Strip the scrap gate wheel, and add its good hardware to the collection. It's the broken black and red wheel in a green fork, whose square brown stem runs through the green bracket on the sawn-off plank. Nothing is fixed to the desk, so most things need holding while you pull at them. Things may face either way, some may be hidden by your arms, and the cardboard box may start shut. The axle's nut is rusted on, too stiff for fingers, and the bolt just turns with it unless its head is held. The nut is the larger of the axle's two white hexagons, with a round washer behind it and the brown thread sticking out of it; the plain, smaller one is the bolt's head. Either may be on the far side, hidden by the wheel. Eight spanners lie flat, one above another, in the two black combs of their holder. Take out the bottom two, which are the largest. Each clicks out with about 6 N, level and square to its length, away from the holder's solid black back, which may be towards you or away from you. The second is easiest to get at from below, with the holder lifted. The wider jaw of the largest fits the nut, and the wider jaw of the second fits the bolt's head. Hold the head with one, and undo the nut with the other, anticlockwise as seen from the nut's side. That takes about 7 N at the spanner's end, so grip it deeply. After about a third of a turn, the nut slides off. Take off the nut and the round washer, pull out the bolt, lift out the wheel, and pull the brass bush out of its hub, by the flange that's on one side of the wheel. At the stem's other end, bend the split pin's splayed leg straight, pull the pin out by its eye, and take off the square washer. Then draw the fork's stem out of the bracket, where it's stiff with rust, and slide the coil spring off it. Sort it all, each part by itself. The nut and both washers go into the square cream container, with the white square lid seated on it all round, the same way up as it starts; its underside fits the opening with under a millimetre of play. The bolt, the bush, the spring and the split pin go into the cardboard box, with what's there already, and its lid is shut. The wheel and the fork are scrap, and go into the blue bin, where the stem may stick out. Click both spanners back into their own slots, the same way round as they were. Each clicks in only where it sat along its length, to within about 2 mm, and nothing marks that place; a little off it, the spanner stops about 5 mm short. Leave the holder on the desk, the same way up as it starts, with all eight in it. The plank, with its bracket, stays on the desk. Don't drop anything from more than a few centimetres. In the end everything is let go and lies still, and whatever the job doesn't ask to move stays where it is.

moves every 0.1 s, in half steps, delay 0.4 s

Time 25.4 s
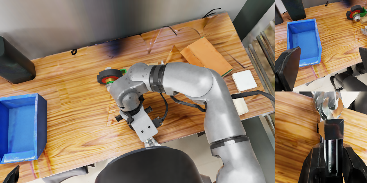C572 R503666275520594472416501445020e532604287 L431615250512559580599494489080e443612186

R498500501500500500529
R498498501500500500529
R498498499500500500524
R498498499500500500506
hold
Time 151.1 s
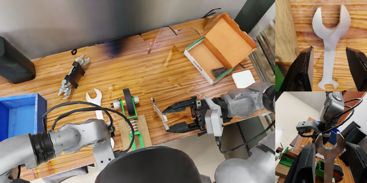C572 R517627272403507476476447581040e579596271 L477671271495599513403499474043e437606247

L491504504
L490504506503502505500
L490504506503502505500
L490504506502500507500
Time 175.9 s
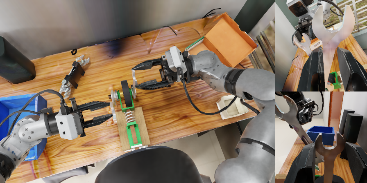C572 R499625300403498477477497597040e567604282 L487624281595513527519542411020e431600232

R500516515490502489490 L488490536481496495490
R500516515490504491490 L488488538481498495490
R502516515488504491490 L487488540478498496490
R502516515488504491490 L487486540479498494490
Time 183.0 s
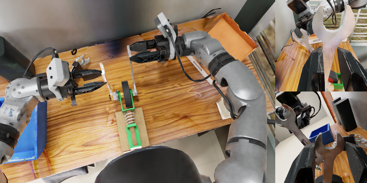C572 R495627318402500480483547587039e557613285 L482621299596513523524501403020e433602241

R500464494518502509490 L506496479519502505490
R499464487521500508490 L503498480517500505490
R502466484525502509490 L504504478517500505490
R504466476528502510490 L505506472521500506490
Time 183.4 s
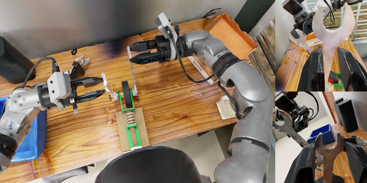C572 R495625316402501480482542589039e560612284 L483621294596512525523514404020e432602237

R503464474532500513490 L508506471521500506490
R498464483526500511490 L504504478517500505490
R500466484526502511490 L503504480514500504490
R502470484524502511490 L504506485514500504490
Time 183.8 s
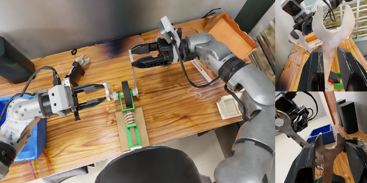C572 R497624313402502480481535592039e564612282 L484621290596512526523525406020e431603234

R505472481526502511490 L502508484514500504490
R502470484526502511490 L502506484514500504490
R504470486524502511490 L502506486512500503490
R501472488522502510490 L502504486509500505490
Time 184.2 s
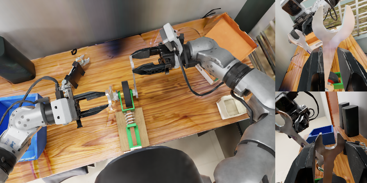C572 R497622308402501479480524595039e568612280 L485622286596511527522534409020e430603232

R502472494518502509490 L501504490505500503490
R502474494518502509490 L500504494
R502476494516504509490 L499504496504500501490
R502476492518504509490 L499504498
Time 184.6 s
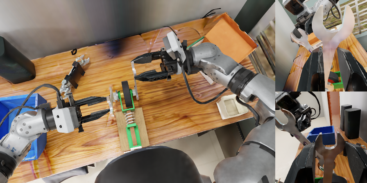C572 R498622304402501479479515597039e571612277 L486623283595511528521541411020e430603231

R502476494516502509490 L499502498
R501474496516502509490 L498502499
R503476497516502509490 L498504499502498501490
R503476497516502509490 L499504498
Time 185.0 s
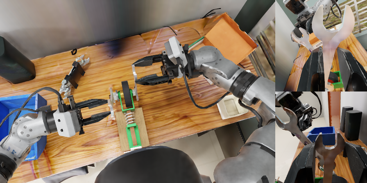C572 R499622301402500479479509597039e573612276 L486624282596511528520544412020e430603230

R501478496516502509490 L499502498504498501490
R501476496517504507490 L499502498
R503478495517504507490
R503476495516502509490e509504490 L499502498
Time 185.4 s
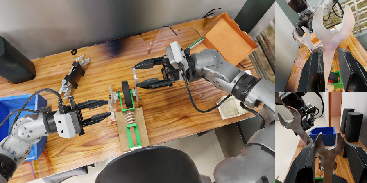C572 R499622299402500478478504597039e574612275 L486624282595511528520545413020e430604230

R502478494516502509490e506508491 L499502498501500502490
R501474498514502508490
R498476499512502507490
R499476502511502507490
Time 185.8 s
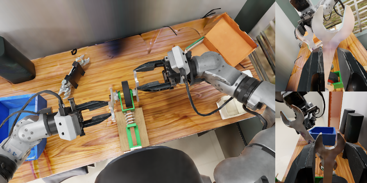C572 R500622297402500478478499598039e575612274 L487624281595511528520546414020e430604230

R499478502511502507490
R499478502509502506490
R500478506509502506490
R500478506509502506490
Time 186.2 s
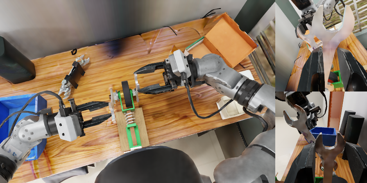C572 R500622296402500478478496598039e576613273 L487625281595511528520546414020e430604229

R500478506509502506490
R500478508509504506490
R500478508507504506490
R500478506507504506490
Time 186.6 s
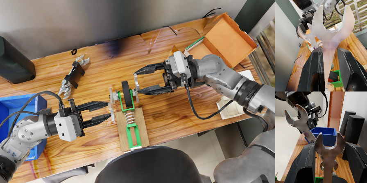C572 R500622295402500478478495597039e576613273 L486625281595511528520546414020e430604229

R500478506507502506490
R500478506507502506490
R500478506507502506490
R500478508507504506490
R500478508507504506490
R500478508507504506490
R500478506507502506490
R500478506507502506490
R500478506507502506490
R500478508507504506490
R500478508507504506490
R498482506507502506490
R499484504505502503490
R499484504505502503490
R499484504505502503490
R499486504505500503490
R499486504505500503490
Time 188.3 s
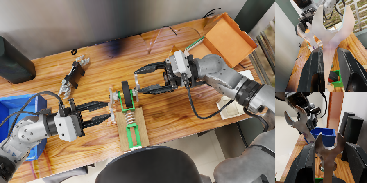C572 R500621295402499478479494597039e576613273 L486625281595511528520546414020e430604229

R498488506503502503490 L499502502499502498490
R497490510501506502490 L499504504
R497492512501506504490 L498506506497504497490
R497492510501506504490 L497508510494504498490
R497494510 L497508510494504498490
R499494510 L497508510494502498490
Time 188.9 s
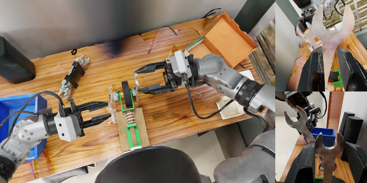C572 R500621296402499479479493598039e576613273 L486625281595511528519547414020e430604230

R500492508 L498504506
R499490504 L499502504
R499490504 L497502503
R499490504
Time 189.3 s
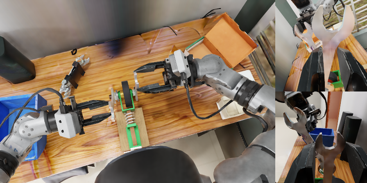C572 R500621296402499481481494598039e576613273 L486626282596511525517545412020e430605231

R499490502
R499490504
R499490504
R499490502
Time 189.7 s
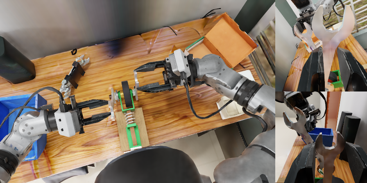C572 R500622297402499481481495598039e576614273 L486626282596511524517544412020e430605232

R499490502
R499490502
R499490502
R499490502
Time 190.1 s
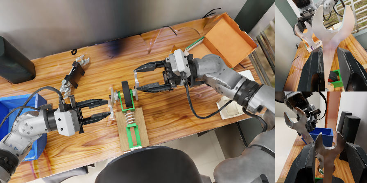C572 R500622297402499481481495598039e576614273 L486626282596511524517544412020e430605232

R499490502
R499490502
R499492502
R499492502
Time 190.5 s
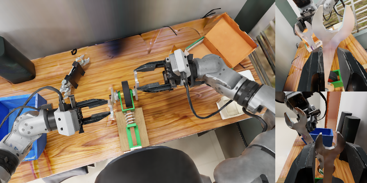C572 R500621297402499481481494598039e576614273 L486626283596511524517544412020e430605232

R499492502
R499492502
R499492502
R499492502
R499492502
R499494502
R499494502
R499494502
R499494502
R499494502 L501504504
R499498504 L500506506
R499498504 L500506506
L499502504
R499506504 L499504504
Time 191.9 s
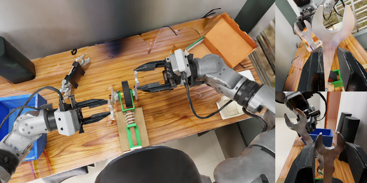C572 R500621297402498481482493598039e576614273 L486626283596511524517543412020e430605232

R498512506 L499508504
R498510506 L499508504
R499514504 L497506503
R499516502 L499508504
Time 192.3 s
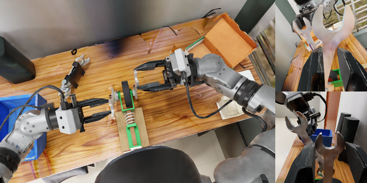C572 R500621297402498482482493598039e576614273 L486627283596511524517543411020e431606233

R499518502 L499508504
R499518502 L499508504
R499520502 L499508502
R501522504 L499510502
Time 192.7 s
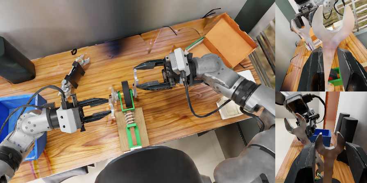C572 R499622299402497482483493598039e575615273 L486629284596511524517543411020e431607234

R501520502 L499508502
R501522502497502495490 L499508502
R501524504495502495490 L499508502
R499526504495502495490 L500510500
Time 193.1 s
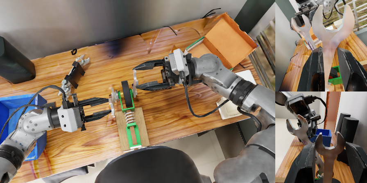C572 R499623299402496481482492598039e574616274 L486631285596511525518542411020e431609235

R499526504497502495490 L500508500
R501524504497502495490 L500508500
R501524504498502493490 L499510502
R501516502 L499512502
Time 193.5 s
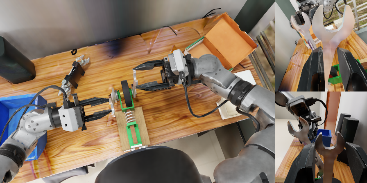C572 R499624299402495481481492598039e573617274 L486632285596511525518542411019e432610236

R500514500 L499512502
R500512500 L500510500
R499510498 L498510501
R499508498 L498510499
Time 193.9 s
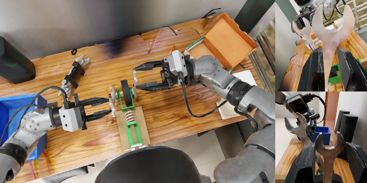C572 R499627300402497482483493598039e573618274 L486633286597510524518544412020e432611237

R499508498 L498510499
R499508498 L498510501
R499508498 L498510501
R499506496 L498510501
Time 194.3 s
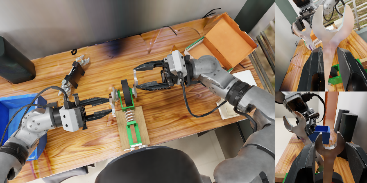C572 R499627300402498483483493598039e573619274 L486633286597509524517545412019e432612237

R499506496 L498508501
R499506496 L498508501
R499506496 L498508501
R499506496 L498508501
R501504498 L498510501
R501504498 L498508501
L498508501
L500508500
L498508499
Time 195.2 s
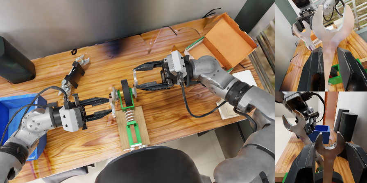C572 R499628300401498483483493598039e572619274 L486633286597509524517545412019e432612237

L498508501
L498508501
R499504498500496500490 L500508500499496504490
R497504497499494502490 L501506496499494504490
R498504491499494502490 L503506490499494504490
R501502488 L502506486499496504490
R501502488500496500490 L502506484
R502502484 L504506485499498502490
R503504482 L505508483
R503504480499494498490 L505508481
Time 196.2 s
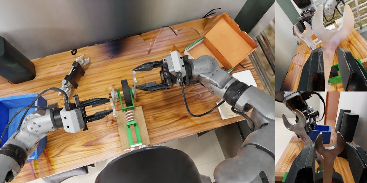C572 R499628300402497481481493598039e572619274 L486633285596510527520545413019e432611236

R503506482499494498490 L505510481497500503490
R503506482499494498490 L505508481
R503506482499494498490 L506508479
R503506482 L506510479
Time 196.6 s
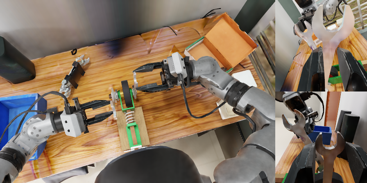C572 R499628299402497481481492598039e572619274 L486633284595509529522546414019e431610234

R503506482 L506508479
R503506482 L506508479498502501490
R502506484 L506508479
R502506484496496499490 L508508479
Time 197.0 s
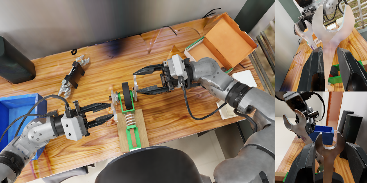C572 R499628297402497479479492597039e573619273 L487633283595510531523546414019e431609233

R505506483 L508508479496502501490
R505506483498494499490 L508508477
R503506482499494498490 L508508479
R501506488 L507508483
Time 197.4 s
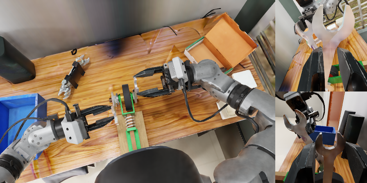C572 R500628295402497478478491597039e574619273 L487633281594510532524546415019e430609231

R501506490 L506508485
R502506492 L504508485
R502506492 L504508485
R502506492 L504508486
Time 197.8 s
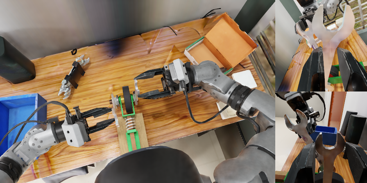C572 R500628294403496477477491597039e574619272 L487633280594510533525546415019e430608230

R502506492 L504508486
R502506492 L504508486
R502506494 L506508487
R500506494 L504508486
R499506496 L504508486
R499506496 L504508486
R501504496 L503508488
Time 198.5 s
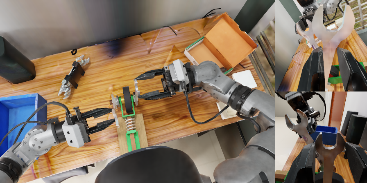C572 R500628294403497476477491597039e574618272 L488633280594510533525546415019e430608230

R501504496 L503508488
R501504496 L503508490
R501506496 L505508491
R499506496 L503508490
R499504498 L503508490
R499504498 L503508490
R501504498 L503508490
R501504498 L503508490
R501504498 L504506493
R501504498 L503506495
R501504498 L503506495
R499504498 L502506494
R500504500 L501506496
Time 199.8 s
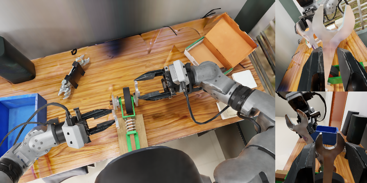C572 R500628293403497476476491597039e575618272 L488633279594510533525546415019e430608230

R500504500 L501504496
R500504500 L501504496
R503508490510504503490 L498502508490502499490
R505510481523506506490 L493498519482504497490
R504510478525506507490 L492498523479504494490
R506508477526504505490 L491496527479502494490
R506510477524504504490 L490496528477500494490
R507510475526502505490 L492496531474500495490
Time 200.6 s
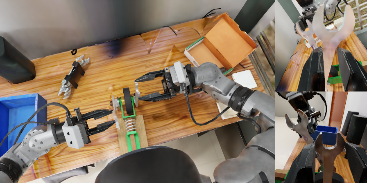C572 R501628292403496476477489597039e575619271 L488633279595511531523544413019e430608230

R508512471528500503490 L491496535473496493490
R508516469530500504490 L490496537471494492490
R508516469530498504490 L488494538471494492490
R508518469528498503490 L487494540471492492490
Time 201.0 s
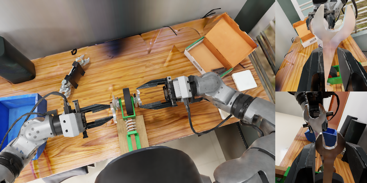C572 R502630287403495478480475595039e577620269 L487632282596511526521533408019e431608233

R508520469528498503490 L487496542471492494490
R508522469528498503490 L487498542471492494490
R508526469530498504490 L486500544469492494490
R508528469530498504490 L484500543469490494490
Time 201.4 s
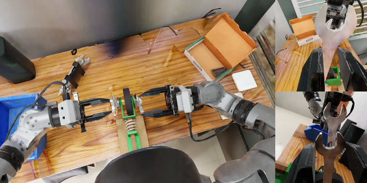C572 R503632282402495479482461590039e578622266 L486631285597511522519519404020e431607235

R508528469528498503490 L484502543469490494490
R510530472527498501490 L485504541471490494490
R509530473523498500490 L485506540472490495490
R508530477521498499490e494528476 L486508538474490497490
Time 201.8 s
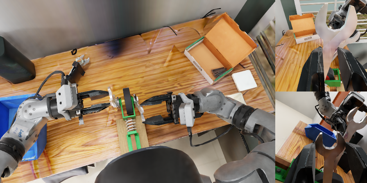C572 R504634278403494478485447583039e578625263 L485630290598510520519504402020e432606238

R508528479518498501490e494526478 L486508536476490498490
R507528481519498499490 L487510534478490498490
R507528481517496498490 L485510531478490498490
R506528485515498498490 L486510529479490501490
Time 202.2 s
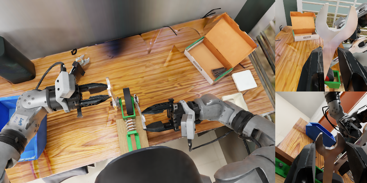C572 R505637274403494478487435575039e578628260 L484630294598509518519489402020e434606242

R506526487515498500490 L488512528481492501490
R506526487513500497490 L487512525481492501490e506514508
R507524489511500497490 L487512525484492500490e505516505
R506522491507500496490 L490510522487492501490
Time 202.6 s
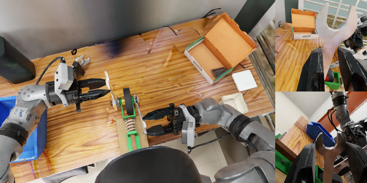C572 R505640271403494477489427567039e576632257 L483630297598508518519479404020e435607244

R506520493507500498490 L490510520487492503490
R506522493507500498490 L490512520489492503490
R506522493509500498490 L490512520487492503490
R506522493509500498490 L488512522487490503490
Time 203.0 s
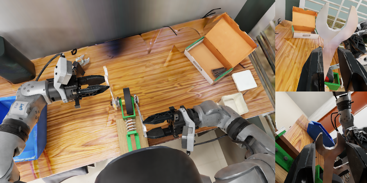C572 R505642269403494476490421561039e575635256 L483630300598507517518472406020e436608246

R506522493509500498490 L490512520487490503490
R506522493507502498490 L489512520487490503490
R506522493507502498490 L490514520487492503490e505514505
R503522495507502498490 L488514522485492502490e507516506
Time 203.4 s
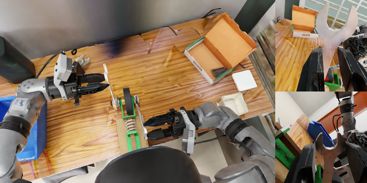C572 R506644268403494475491418556039e573636254 L483630301598507516518468407020e437609247

R505522495507500498490 L489512520487492503490
R505518497 L491512516488492505490
R505514497 L490512514493492504490
R502512499 L491512512495492505490
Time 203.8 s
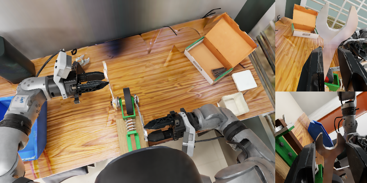C572 R506646267403494475492414551039e572638253 L482631302598507516518464408020e438610248

R502512499 L491512512495492505490
R502512499 L491512510495492505490
R502512499 L491512510495492505490
R502512499 L491512510495492505490
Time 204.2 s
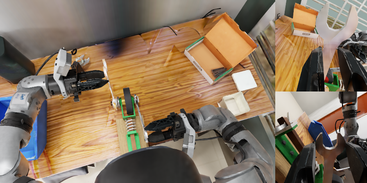C572 R506647266404494474493413548039e571639252 L482631303598507516517461410020e438611249

R502512499 L491512510495492505490
R502510499e517480513 L491512510495492505490
R502510499e531460531 L491512510495492505490
R503512497498500493490e536444545 L491512510495492505490
R501514496e528440549 L491512510495492505490
R501514496e518440550 L491512510497492505490
R501514496e506440553 L493510511497492505490
